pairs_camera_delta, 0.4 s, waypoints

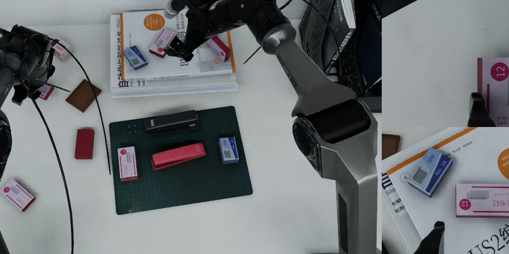R -21 -202 843, -57 3 82, 46 -82 35, 93. L -358 -95 912, -32 23 92, 41 -84 36, 36. Camera 854, 0 -38 -93

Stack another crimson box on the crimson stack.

R: grip=+1 | L: position x=+124 y=+91 z=-55 rotation rx=-3.2 ry=+11.1 rz=+26.4 grip=-6
